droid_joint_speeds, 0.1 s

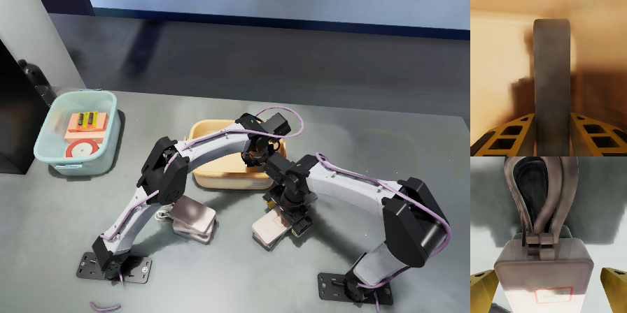R joints 46 92 60 -59 -6 94, 172 -135 60, -8 6 -100, -74 -67 2, 94. L joints -51 136 123 -59 -8 -56, 357 -61 77, 31 -15 -94, 8 -98 18, 29. Camera -177 5 863, 57 2 -82, 8 -100 3

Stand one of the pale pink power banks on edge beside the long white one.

[-0.01, 0.01, -0.03, 0.05, 0.00, -0.01, 0.00, -0.02, 0.08, 0.09, -0.01, -0.02, 0.00, 1.00]
